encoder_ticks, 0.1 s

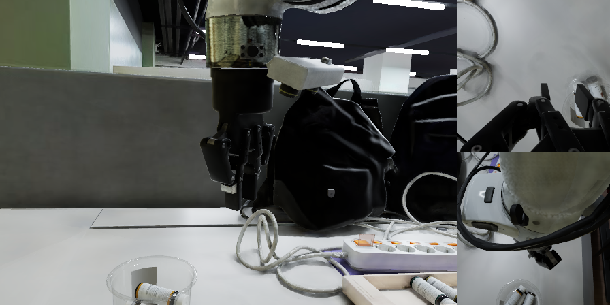R joints 16 5 19 -138 -17 146 3, 429 279 189, 14 -8 -99, -70 70 -15, 35. Camera 36 378 292, 97 -20 -11, -19 -98 5
2231,2101,2264,483,1858,3708,2085,35

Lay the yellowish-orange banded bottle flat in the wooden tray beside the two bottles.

2265,2199,2263,565,1771,3704,2129,34
